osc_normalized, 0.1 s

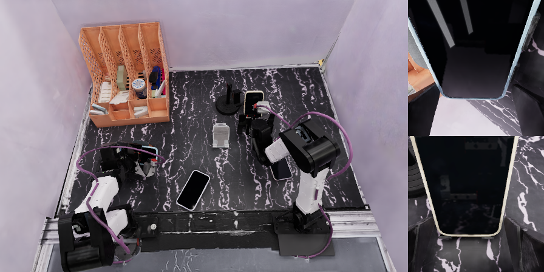R 423 -176 46, 96 -3 -26, -2 -100 1, 88. L 274 343 47, 68 -12 -72, -71 13 -69, 88. Camera -183 17 957, 50 1 -86, -2 -100 -3

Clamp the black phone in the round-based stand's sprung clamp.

[-0.010, 0.004, 0.008, 0.001, -0.004, 0.001, -1.00, -0.010, 0.001, 0.011, 0.000, 0.000, 0.000, -1.00]
